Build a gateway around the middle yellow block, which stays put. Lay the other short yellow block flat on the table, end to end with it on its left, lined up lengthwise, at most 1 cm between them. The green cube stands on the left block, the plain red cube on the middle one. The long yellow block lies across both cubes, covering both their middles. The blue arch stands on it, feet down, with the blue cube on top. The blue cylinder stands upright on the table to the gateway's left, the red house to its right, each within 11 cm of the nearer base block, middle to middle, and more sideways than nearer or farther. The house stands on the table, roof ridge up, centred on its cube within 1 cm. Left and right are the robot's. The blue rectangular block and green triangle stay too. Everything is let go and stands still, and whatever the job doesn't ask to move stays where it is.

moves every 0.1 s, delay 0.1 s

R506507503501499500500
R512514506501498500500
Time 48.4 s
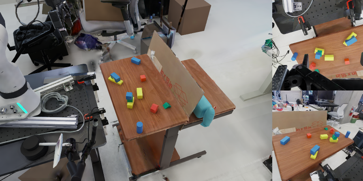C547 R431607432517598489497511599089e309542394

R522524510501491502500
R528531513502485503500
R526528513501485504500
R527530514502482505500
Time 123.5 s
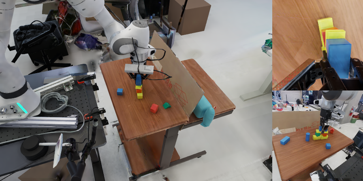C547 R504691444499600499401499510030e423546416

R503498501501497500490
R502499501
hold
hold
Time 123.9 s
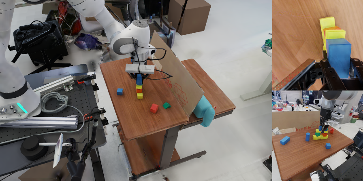C547 R504691445500600500400500508030e423546416

hold
hold
hold
hold
R500499500500500500531
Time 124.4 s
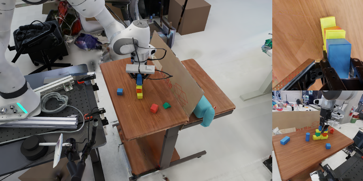C547 R505691445500600500400500507030e423546416

R500499500500500500531
R499499500500500500531
R499500500500500500522
R499500500500500500512
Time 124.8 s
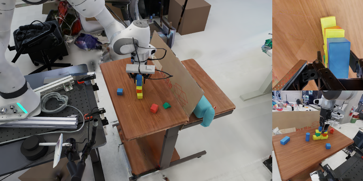C547 R505691445500600500400500507053e423546416

hold
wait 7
R499492500
R499483500
R499465499
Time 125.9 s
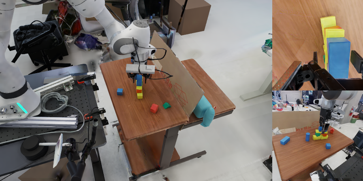C547 R505691445500600500400500507061e423546415

R499448499
R495433498
R490425497
R474442494501502500500
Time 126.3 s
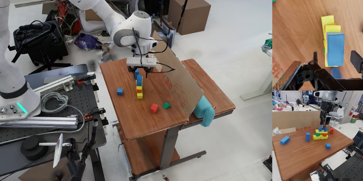C547 R506676445500600499400500507061e416540414

R458461492501503500500
R450480491501503501500
R446498490501503501500
R447508490502504500500
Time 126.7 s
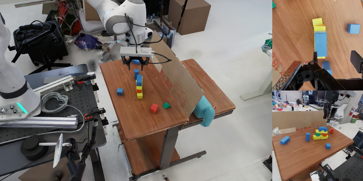C547 R495667443498600498400498507061e406532412

R452514491502505498500
R458522492502505498500
R464528493502505497500
R469530495502506497500
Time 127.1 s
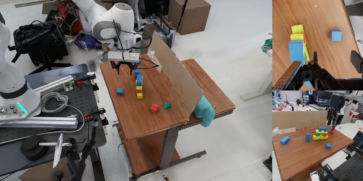C547 R484673440497600498400497508061e402530412

R479535497502505497500
R488538499502505497500
R496538500502504497500
R501534500501504497500
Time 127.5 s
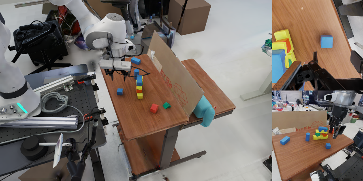C547 R476684439497600500400497510061e405531412

R504529500500504497500
R505524500500503497500
R507519501500503497500
R508516502500503497500
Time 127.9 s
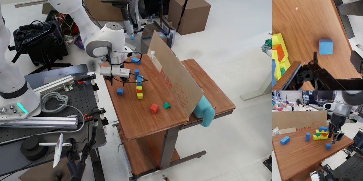C547 R475692439497600500401497510061e411535413

R509513502500503497500
R509512502500503497500
R509512502500503497500
R509512502500503497500
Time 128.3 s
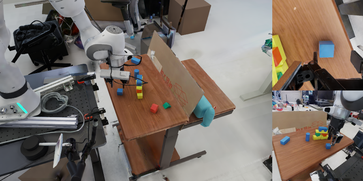C547 R475695439497600500401497510061e413537413

R508510502500503497500
R508508502499503497500
R508505502499503497500
R508503502500502497500
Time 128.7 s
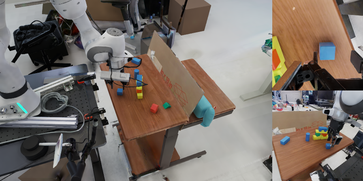C547 R475697439497600500401497511061e415538414

R508502502500502497500
R508501501500502497500
R507502501500502497500
R504502501
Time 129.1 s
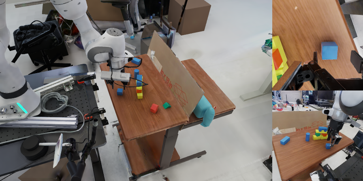C547 R476697439499600500401499511061e415539414

R502501501
hold
hold
hold
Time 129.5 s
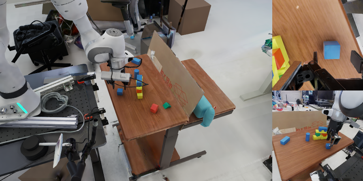C547 R477698439500600500401500512061e416540415

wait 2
R499509500
R499518500
R500524500
R501528501
R502521501
R503513502
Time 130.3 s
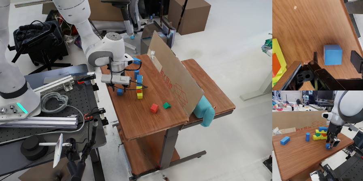C547 R476704439500600500401500512061e419543416

R503506501
R503501501
R502500501500500500460
R501500501500500500460
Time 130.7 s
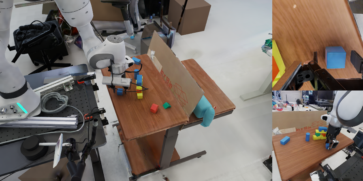C547 R477706439500600500401500512059e421545416

R499500500500500501460
R499501500500500501460
R499501500500500501464
R499501500500500501470
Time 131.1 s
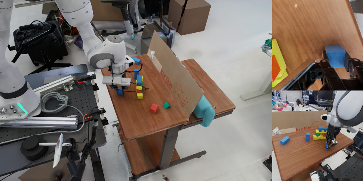C547 R477705439500600500401500512030e421545416

R499501500500500501470
R499501500500500501471
hold
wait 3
R499493500
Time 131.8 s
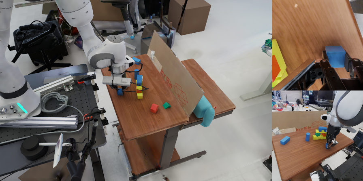C547 R477705439500600500401500512030e421544416

R499486500
R500471500
R501455500
R508437500500499499490
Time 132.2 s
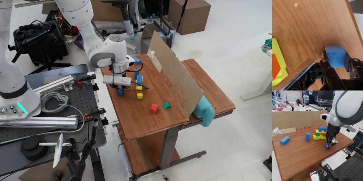C547 R478703440499600500401499512030e419542415

R514425500
R525424502500497499490
R533429504500496499490
R538445506501496500490
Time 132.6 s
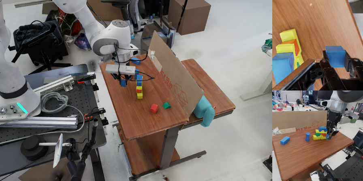C547 R486683441500600498401500511030e411535412

R539461508502496500490
R536474508502496501490
R527485507502496501490
R524496508502497501490
